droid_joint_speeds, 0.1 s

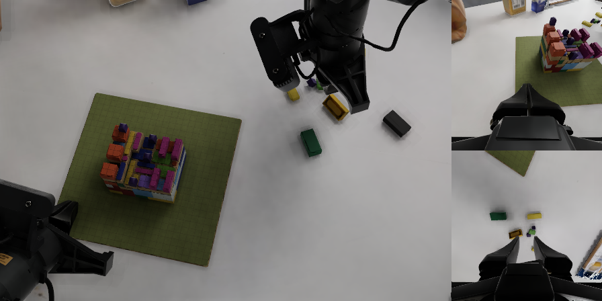R joints 33 113 -69 -6 53 -71, 342 -210 51, 3 -9 -100, 100 1 2, 27. L joints -32 103 -15 1 -43 2, 272 132 13, 62 -40 -68, -54 -84 0, 0. Camera 8 -3 688, 39 -9 -92, -27 -96 -2

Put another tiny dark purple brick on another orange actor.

[-0.05, 0.04, -0.05, 0.11, -0.04, 0.15, 0.73, -0.02, 0.00, 0.00, -0.02, 0.00, 0.00, 1.00]
